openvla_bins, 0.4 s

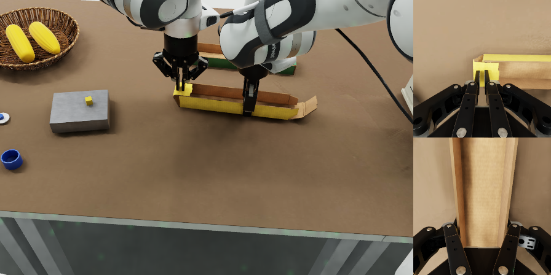R 103 -81 1029, -5 66 75, -12 74 -66, 56. L -64 -130 1008, -5 65 76, 99 12 -4, 11. Camera 721, 4 -66 -75

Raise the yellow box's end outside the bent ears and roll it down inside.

128 128 128 127 128 128 162 126 127 127 129 127 130 0
